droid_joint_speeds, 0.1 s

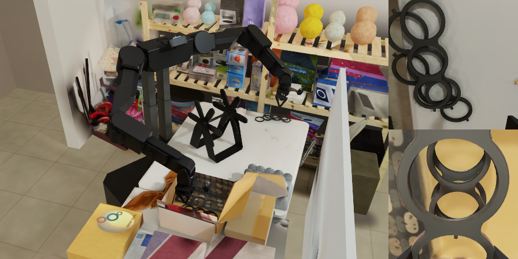R joints -63 36 87 -64 -76 1 68, 625 -262 75, 0 2 -100, 51 -86 -2, 50. L joints 23 -83 -49 84 100 28 -63, 398 587 142, -5 -1 -100, 53 -85 -1, 77. Torso joints 80. Base. Camera 1571 -961 1233, -65 51 -56, 62 79 0

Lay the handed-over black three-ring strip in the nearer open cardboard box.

[0.15, -0.17, 0.04, 0.38, 0.03, 0.11, -0.16, 0.61, -0.12, 0.44, -0.17, -0.54, -0.14, 0.02, 0.20, 0.22, 0.000, 0.000, 0.000, 0.00]
